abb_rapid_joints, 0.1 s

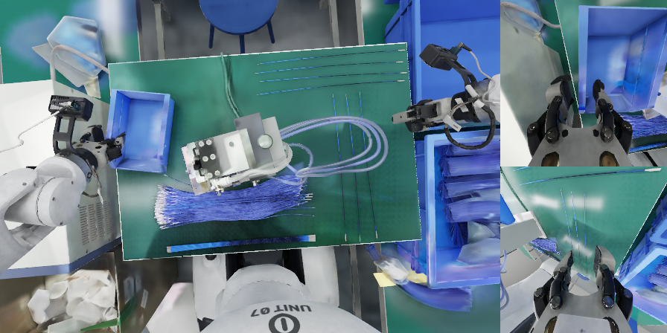R joints -135 31 111 -90 53 -5 54, 389 -315 96, 0 50 -87, 0 -87 -50, 40. L joints 135 23 -105 -117 -21 21 -11, 403 335 66, 49 -12 -87, -16 -99 5, 37. Camera 310 25 750, 0 0 -100, -8 -100 0
T_ROB_R: MoveAbsJ [-135.1,31.1,111.5,-90.1,52.6,-4.9,54.0], vmax, fine, tool0;
T_ROB_R: g_MoveTo 39.6;
T_ROB_L: MoveAbsJ [134.9,23.4,-105.4,-116.9,-21.1,20.7,-11.4], vmax, fine, tool0;
T_ROB_L: g_MoveTo 37.4;

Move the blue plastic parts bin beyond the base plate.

T_ROB_R: g_MoveTo 40.4;
T_ROB_L: MoveAbsJ [134.9,23.3,-105.3,-117.0,-21.0,20.9,-11.2], vmax, fine, tool0;
T_ROB_L: g_MoveTo 45.2;
